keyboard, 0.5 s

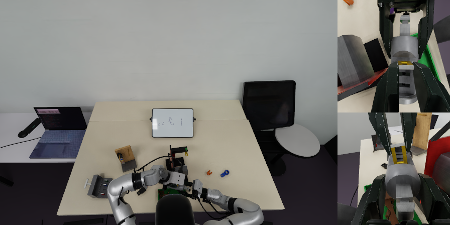R 42 890 285, -96 7 27, 27 2 96, 36. L 22 855 288, 49 87 -2, -24 11 -96, 16. Camera 1009, -1 75 67, 100 2 0

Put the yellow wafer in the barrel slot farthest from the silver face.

R> x36 L> d2 f3 w5 k6 j2 x16
